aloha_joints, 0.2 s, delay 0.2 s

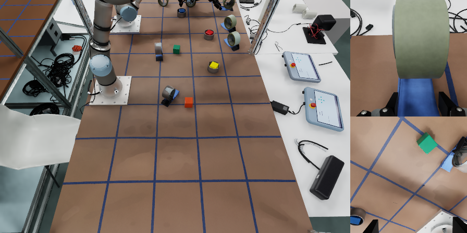R joints 111 -67 64 -78 -67 73, 499 68 335, -29 31 -90, -80 -60 5, 88. L joints -64 -140 -89 3 72 18, 843 543 52, 73 1 -69, 1 -100 -1, 54. Camera 430 -1154 989, -1 50 -86, 100 0 -1
[-1.120, -2.441, -1.557, 0.060, 1.254, 0.316, 0.61, 1.934, -1.170, 1.125, -1.367, -1.174, 1.270, 1.00]

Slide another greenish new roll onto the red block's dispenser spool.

[-1.115, -2.497, -1.562, 0.153, 1.233, 0.301, 0.15, 1.934, -1.170, 1.125, -1.367, -1.174, 1.270, 1.00]
